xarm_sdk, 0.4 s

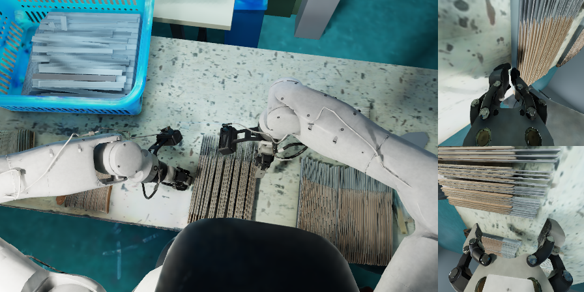R 387 -62 56, -23 10 -97, 97 4 -22, 120. L 299 126 21, 1 -57 -82, -3 -82 57, 0. Camera 179 21 860, 27 4 -96, 13 -99 0
right.set_servo_cartesian([387.1, -62.3, 56.4, -167.0, -6.3, 91.1])
right.set_gripper_position(850)
left.set_servo_cartesian([299.1, 125.6, 21.4, 145.2, -1.4, -1.4])
left.set_gripper_position(0)

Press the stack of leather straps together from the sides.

right.set_servo_cartesian([387.1, -67.0, 65.9, -167.2, -6.1, 91.2])
left.set_servo_cartesian([299.0, 124.3, 20.0, 145.1, -0.1, -1.6])
